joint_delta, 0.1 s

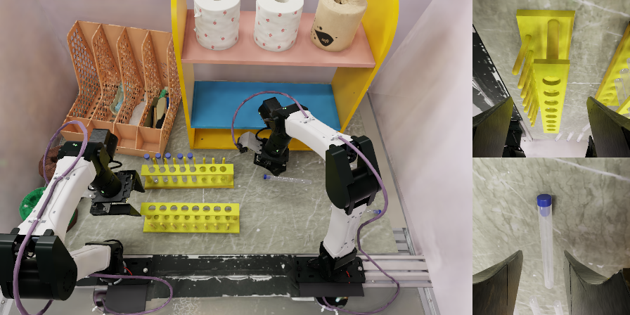R joints 25 108 80 -61 -11 -57, 303 -164 70, -5 20 -98, 99 -15 -8, 38. L joints -4 67 52 -77 7 -92, 161 240 127, -3 -13 -99, 100 -1 -3, 69. Camera -187 2 942, 52 -4 -85, -2 -100 4

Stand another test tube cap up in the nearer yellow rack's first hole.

R499528507481520483501 L497493493512501496501
